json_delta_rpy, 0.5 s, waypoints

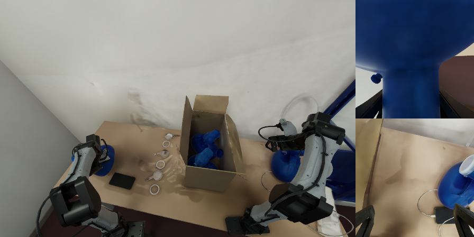R 275 -473 304, 44 2 -90, 2 -100 -1, 98. L 258 520 160, -10 58 -80, -63 -67 -40, 52. Camera -69 9 880, 69 0 -72, -4 -100 -3

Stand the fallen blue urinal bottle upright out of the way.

{"right": {"position": {"x": 0.0, "y": 0.0, "z": 0.1}}, "left": {"position": {"x": -51.2, "y": 94.8, "z": -20.1}, "rotation": {"roll": 34.3, "pitch": 0.0, "yaw": 10.4}, "grip": 0.13}}
